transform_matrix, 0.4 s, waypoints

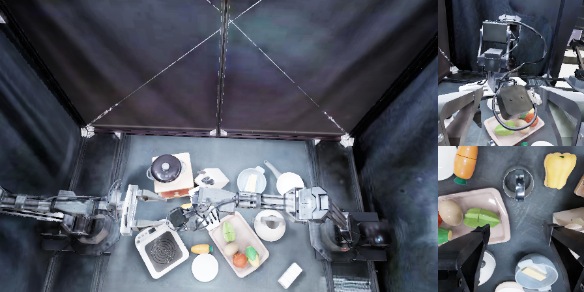R 33 38 138, 0 -2 -100, 88 48 -1, 62. L 1 172 301, 0 -100 2, -100 0 9, 63. Camera -230 19 1229, 45 -2 -90, 2 -100 3
right matrix: -0.477 0.879 -0.002 0.033 0.879 0.477 -0.019 0.038 -0.016 -0.011 -1.000 0.138; gripper: 0.062
left matrix: 0.087 -0.996 0.000 0.001 0.018 0.002 -1.000 0.172 0.996 0.087 0.019 0.301; gripper: 0.063

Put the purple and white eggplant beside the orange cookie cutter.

right matrix: -0.477 0.879 -0.002 0.034 0.879 0.477 -0.015 0.037 -0.012 -0.009 -1.000 0.142; gripper: 0.063
left matrix: 0.086 -0.996 0.000 0.001 0.020 0.002 -1.000 0.172 0.996 0.086 0.020 0.301
